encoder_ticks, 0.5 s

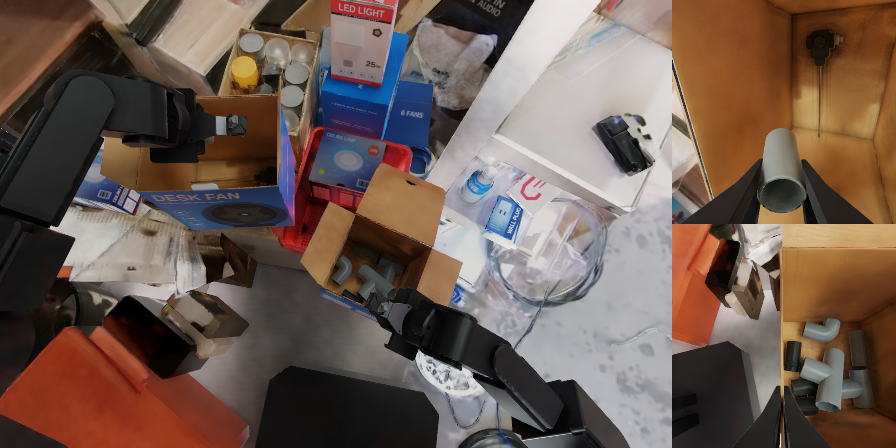R joints -41 21 50 -105 -55 16 75, 388 22 305, 15 61 -77, 97 -26 -2, 2. L joints 106 -40 -109 49 55 -64 -43, 610 364 448, 35 5 -93, -92 -15 -36, 26. Camera 349 86 976, 27 5 -96, 17 -99 0
1578,2288,2617,852,1417,2228,2900,2,3251,1591,806,2609,2671,1320,1557,26

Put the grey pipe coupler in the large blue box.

1578,2288,2617,852,1417,2228,2900,0,3085,1698,820,2387,2657,1193,1623,0
